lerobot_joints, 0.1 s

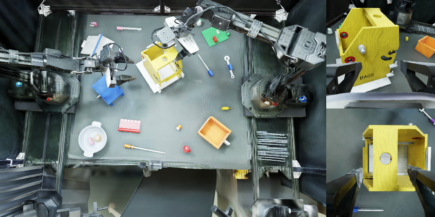R joints -26 4 -1 28 72 -66, 103 -35 248, -29 41 -86, 81 58 0, 62. L joints 10 -24 63 4 -18 -11, 58 110 184, 12 -92 -38, -97 -18 14, 63. Camera -267 -11 1064, 19 0 -98, 2 -100 1
{"right_j1.pos": -26.1, "right_j2.pos": 3.6, "right_j3.pos": -1.3, "right_j4.pos": 27.9, "right_j5.pos": 72.1, "right_j6.pos": -66.1, "right_grip.pos": 99, "left_j1.pos": 10.3, "left_j2.pos": -24.1, "left_j3.pos": 62.8, "left_j4.pos": 4.4, "left_j5.pos": -17.7, "left_j6.pos": -11.4, "left_grip.pos": 100}

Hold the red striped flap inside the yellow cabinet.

{"right_j1.pos": -23.4, "right_j2.pos": 3.7, "right_j3.pos": -4.3, "right_j4.pos": 27.0, "right_j5.pos": 73.3, "right_j6.pos": -57.5, "right_grip.pos": 100, "left_j1.pos": 10.3, "left_j2.pos": -24.1, "left_j3.pos": 62.8, "left_j4.pos": 4.4, "left_j5.pos": -17.7, "left_j6.pos": -11.4, "left_grip.pos": 100}
